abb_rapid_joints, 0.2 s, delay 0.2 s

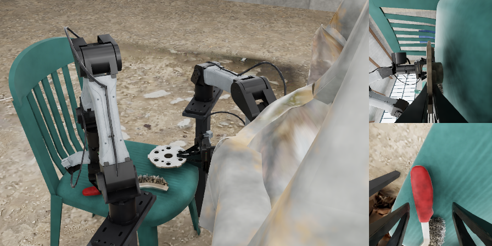R joints 131 113 44 -20 0 -78, -176 -103 430, 0 1 -100, -48 88 1, 70. L joints -46 168 67 -78 69 -90, -1 87 438, -92 -39 -1, 1 -1 -100, 5. Camera 415 -1039 1296, -29 80 -52, 94 34 0
T_ROB_R: MoveAbsJ [130.6,113.3,44.4,-20.4,0.3,-78.1], vmax, fine, tool0;
T_ROB_R: g_MoveTo 69.8;
T_ROB_L: MoveAbsJ [-45.5,167.6,67.3,-78.3,68.6,-90.3], vmax, fine, tool0;
T_ROB_L: g_MoveTo 5.5;

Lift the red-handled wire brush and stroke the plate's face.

T_ROB_R: MoveAbsJ [130.5,114.8,43.2,-19.0,0.1,-79.2], vmax, fine, tool0;
T_ROB_R: g_MoveTo 69.7;
T_ROB_L: MoveAbsJ [-44.9,171.2,68.8,-77.3,68.7,-90.0], vmax, fine, tool0;
T_ROB_L: g_MoveTo 0.0;
